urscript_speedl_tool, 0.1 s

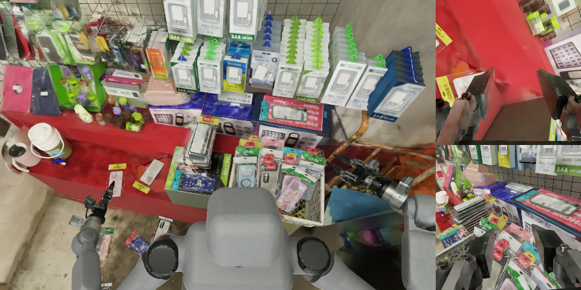R 401 873 413, -67 27 69, 73 1 69, 44. L -525 1191 436, 4 35 93, 54 -79 28, 47. Camera 1512, -1 88 48, 100 2 0

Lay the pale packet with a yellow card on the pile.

speedl(in_tool([0.000, 0.000, 0.000, 0.00, 0.00, 0.00]), a=5) # right
rq_move(129) # right
speedl(in_tool([-0.019, -0.260, 0.101, 0.36, 0.41, -1.01]), a=5) # left
rq_move(123) # left
